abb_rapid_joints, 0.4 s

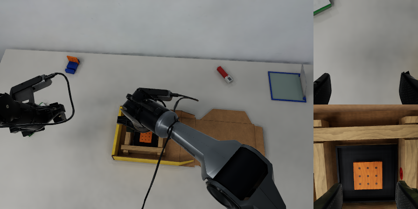R joints 51 121 -95 -11 62 56, 314 23 80, 17 -1 -98, -3 -100 1, 48. L joints 4 78 -50 -14 49 -13, 289 279 145, 31 -13 -94, 36 -90 24, 63. Camera 14 -31 821, 45 3 -89, 6 -100 0
T_ROB_R: MoveAbsJ [50.5,120.7,-94.9,-10.6,62.2,56.4], vmax, fine, tool0;
T_ROB_R: g_MoveTo 48.1;
T_ROB_L: MoveAbsJ [4.1,77.8,-50.1,-13.6,48.8,-13.4], vmax, fine, tool0;
T_ROB_L: g_MoveTo 62.8;

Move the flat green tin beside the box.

T_ROB_R: MoveAbsJ [50.5,120.3,-95.6,-10.2,63.2,55.8], vmax, fine, tool0;
T_ROB_L: MoveAbsJ [8.5,81.8,-53.4,-14.0,50.4,-29.7], vmax, fine, tool0;
T_ROB_L: g_MoveTo 63.3;
